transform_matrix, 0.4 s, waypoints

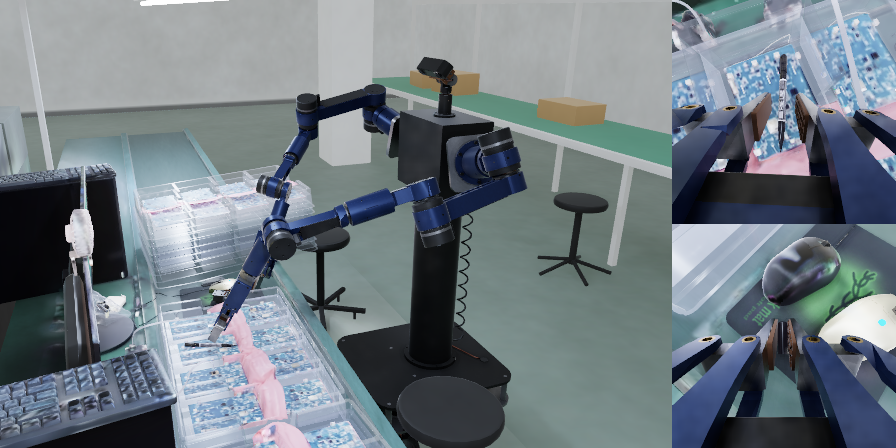R 607 16 32, 45 34 -83, 61 -79 0, 10. L 774 351 91, 45 -19 -87, -38 -92 0, 26. Camera 932 1681 859, -32 -88 -34, -94 34 0
right matrix: 0.653 0.612 0.446 0.607 0.508 -0.791 0.342 0.016 0.562 0.004 -0.827 0.032; gripper: 0.010
left matrix: 0.804 -0.385 0.454 0.774 -0.333 -0.923 -0.193 0.351 0.493 0.004 -0.870 0.091; gripper: 0.026

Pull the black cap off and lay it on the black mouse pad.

right matrix: 0.657 0.612 0.441 0.608 0.513 -0.791 0.334 0.017 0.553 0.007 -0.833 0.028; gripper: 0.000
left matrix: 0.805 -0.385 0.452 0.773 -0.336 -0.923 -0.189 0.353 0.490 0.000 -0.872 0.088; gripper: 0.028
